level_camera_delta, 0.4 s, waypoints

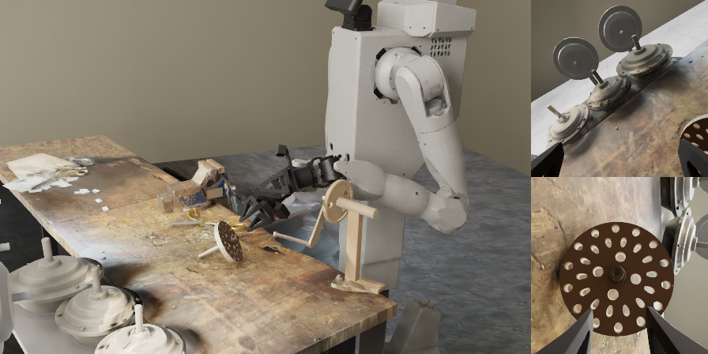R -57 757 1667, -70 55 -46, -52 -83 -19, 41. L -13 608 1562, -94 18 -28, -16 47 86, 89. Camera 861, 0 34 94, 100 0 0

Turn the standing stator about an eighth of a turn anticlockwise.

R495508490499500500495 L500500500
